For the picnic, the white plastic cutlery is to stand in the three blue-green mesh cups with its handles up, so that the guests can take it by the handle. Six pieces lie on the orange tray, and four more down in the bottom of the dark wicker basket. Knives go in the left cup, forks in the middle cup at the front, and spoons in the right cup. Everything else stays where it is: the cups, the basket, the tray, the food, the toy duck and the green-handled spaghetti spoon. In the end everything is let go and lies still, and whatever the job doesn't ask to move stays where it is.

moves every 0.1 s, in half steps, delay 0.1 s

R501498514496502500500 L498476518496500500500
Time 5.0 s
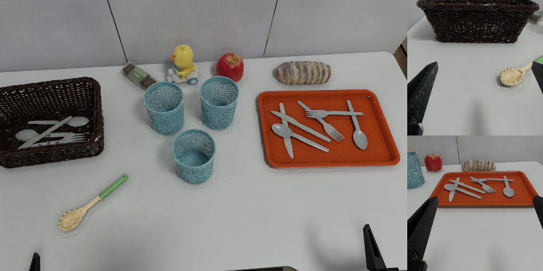C561 R579633280493494600600504507092 L413644268491505599599496510092

R501496530492504499500 L497448534494502499500
R502494568478506496500 L493448574486502499500
R505492599468508495500 L492460604480502498500
R504504627456508496500 L488480627470502499500
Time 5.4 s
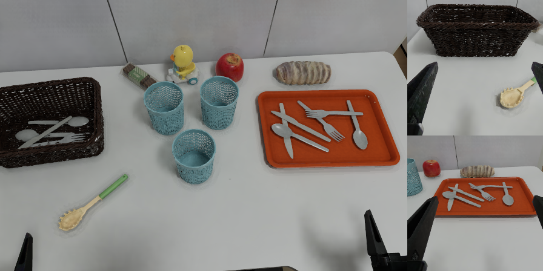C561 R579627289495497600600504505092 L412634281493510599600496508092

R506514649448508495500 L479484637466498499500
R506512669436506494500 L483476643462500499500
R507510685428506493500 L486470647458500498500
R508514700416504494500 L486470649454500498500
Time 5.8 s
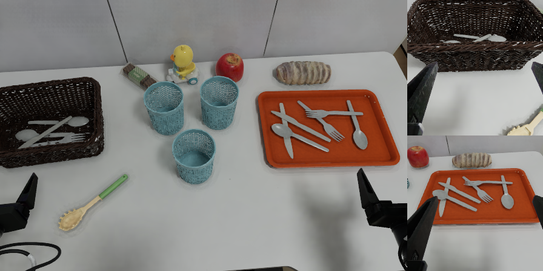C561 R579626308498520598600502501092 L408630307492536593600498510092

R507518710406502495500 L486474653450502495500
R507518704406502495500 L484480647452502496500
R508520698408500496500 L485480643452500498500
R507522663424500497500 L488484613464500499500
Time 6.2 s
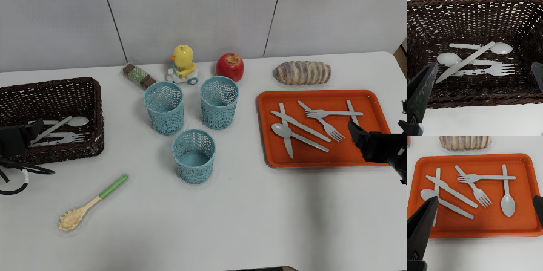C561 R580625332500556583600500500092 L406627333494564576600498509092

R506526631440500498500 L490486587474500500500
R504528587460500498500 L496490548488500499500
R504524549480500498500 L499494516
R503520514490500499500 L500492500
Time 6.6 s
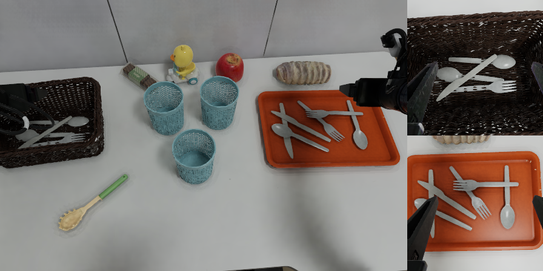C561 R580627348500575566600500500092 L405627344494574567600499509092

R502508504 L500494500
L500494500
L500494500
L500494498
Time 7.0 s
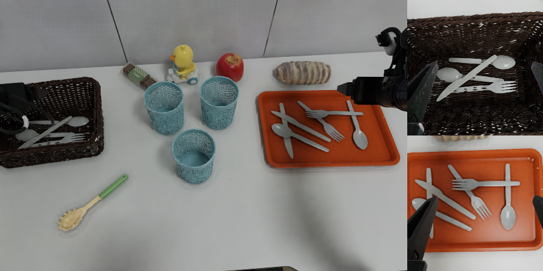C561 R580628348500576565600500500092 L405627344494573568600499509092

L500496498
hold
hold
hold
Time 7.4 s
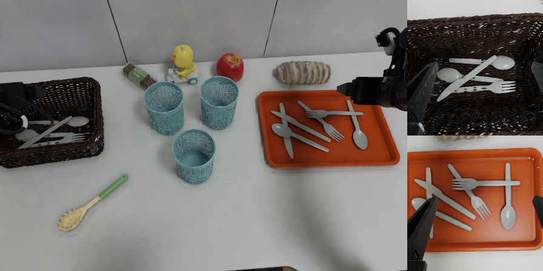C561 R580628348500576565600500500092 L405626344494573568600499509092

R498504498497506508500
R496508498495514514500
R494520497489530529490
R490530497484544541490
R486538497478552546485
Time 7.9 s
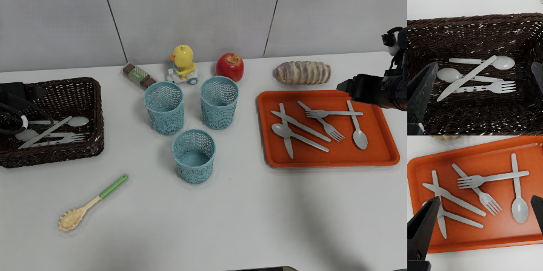C561 R579631347498580560596518478084 L405626344494573568600499509092

R486540497476558546490
R484542497474560544485
R482544496474562544490
R484542497472562542486
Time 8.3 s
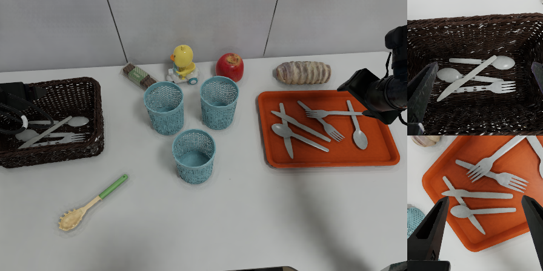C561 R578638346494588547565539435066 L405626344494573568600499509092

R484542497470562537490
R484542499471566533486
R484544497471566531490
R482544496469566529486
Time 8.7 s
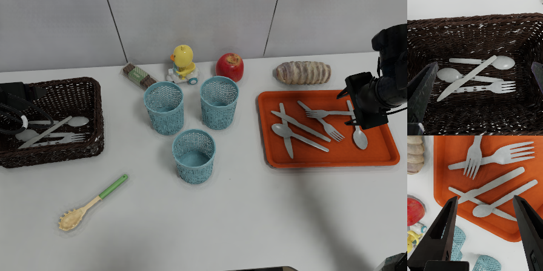C561 R575646345489594533514535407049 L405626344494573568600499509092

R482542496467566527490
R482542496468566523486
R482544496468566521490
R484550497472554516490
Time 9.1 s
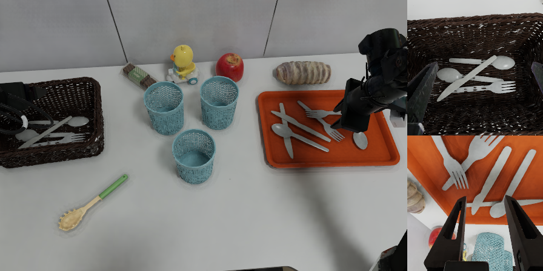C561 R573653343484597519461511408032 L405626344494573568600499509092

R486554499479540510494
R490546497487522507500
R492538495492508503500
R494520495
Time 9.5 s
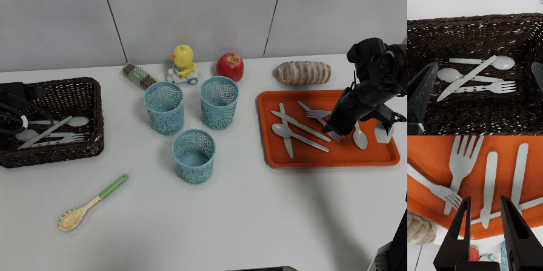C561 R571661344482598513444501417027 L405626344494573568600499509092

R496508498
R496502498
R496502498
R496502498
R496502498
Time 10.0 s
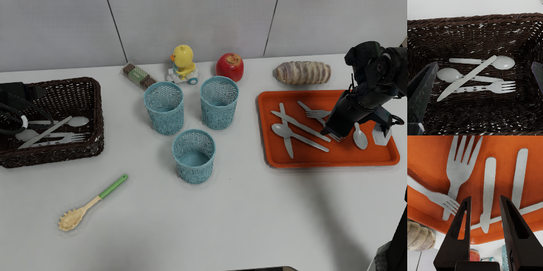C561 R572662343482598512444500417027 L405626344494573568600499509092

R496500498
hold
hold
hold
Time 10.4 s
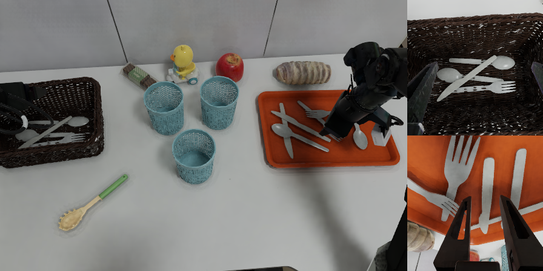C561 R571662343482598512444500417027 L405626344494573568600499509092

hold
R496510500 L500508502495506506495
R494518499 L500518502491514509495
R492530497 L499536506478528518481
R492538499 L497558510468540525483
R496530498 L497572514463550527472
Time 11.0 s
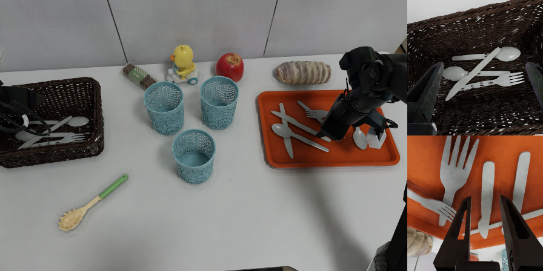C561 R570667344482598513444501417027 L406631344497580559599512489072

R498522496 L495578514459556526480
R500512498498500500474 L495580514460558522470
R500512496498500498474 L497582516460560518479
R502510498498500498487 L495580514465550511478
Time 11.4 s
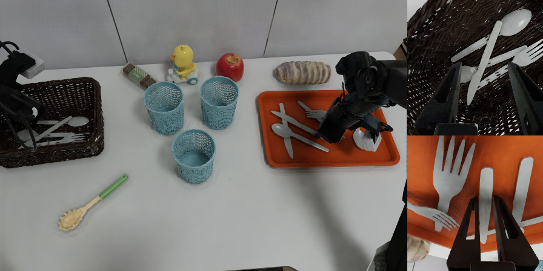C561 R569668344481597513444501417011 L405646345502594535580520443035

R502510496496500498491 L497578514467540505488
R502494496496500498491 L495560508478522500492
R502478498496500498491 L497544508486508499500
R500438498500496498491 L496520502492502499500
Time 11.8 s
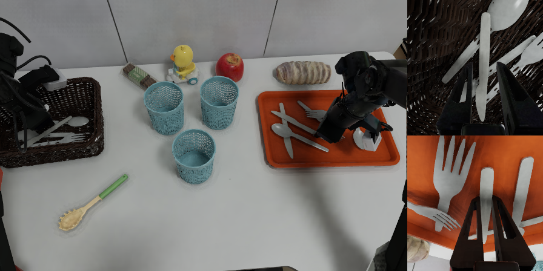C561 R569667342482598511444499417011 L405658346505598518567510427022

R495404508506494499491 L498506504
R474388516521476494491
R454386520531458491491
R426392517539440486491
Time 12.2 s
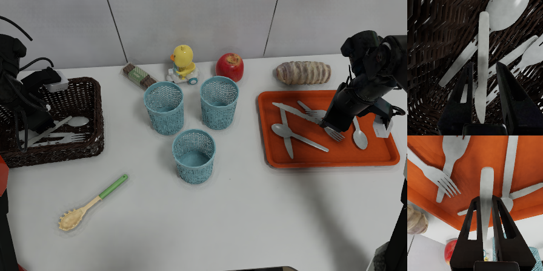C561 R565650344484598515458507410011 L405659346505598517567509427021

R414400520548428482491
R404404517550426481491
R404402515552430481491
R402400515552430481491
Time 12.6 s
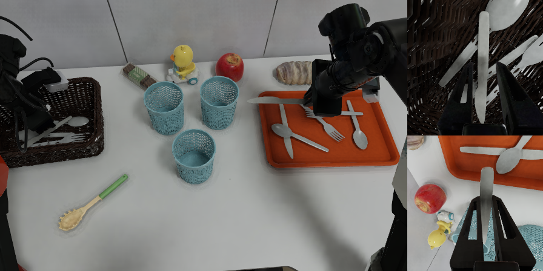C561 R549634348485592537509539408011 L405659346505598517567509427021

R402402513552434481491
R402406515552438481491
R402408513552440479491
R396422515553440475491
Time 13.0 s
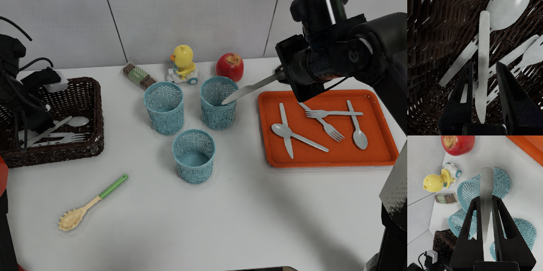C561 R531616351476577559553561441011 L405659346505598517567509427021

R388442516553442471491
R378470517553442465491
R372482516554442461491
R372494512554448459491
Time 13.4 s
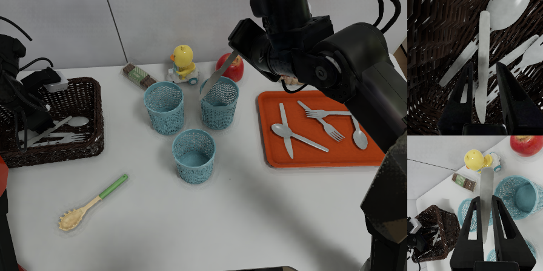C561 R509606356465557574582557494011 L405659346505598517567509427021

R372496516556454461491
R378500513550462462491
R384502513547468464491
R413504512534478475491
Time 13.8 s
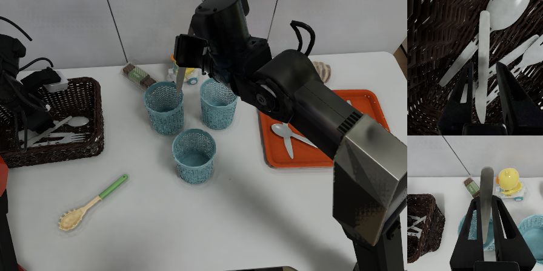C561 R486604359457538582590525536010 L405659346505598517567509427021

R441506509521488486491
R473502506511496493491
R492498503
R500494500
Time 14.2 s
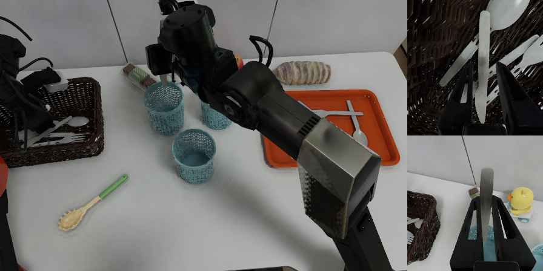C561 R478605360455534582589516542010 L405659346505598517567509427021

R502492500
R502492500
R502494500
R502494500
R502496500
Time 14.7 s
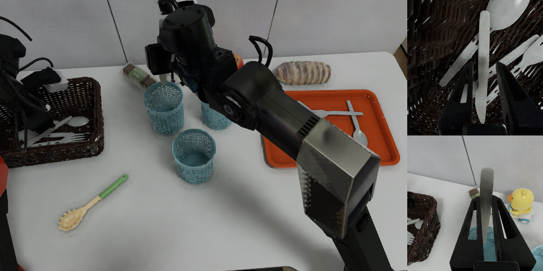C561 R478605360455533583589516542010 L405659346505598517567509427021

hold
hold
hold
hold
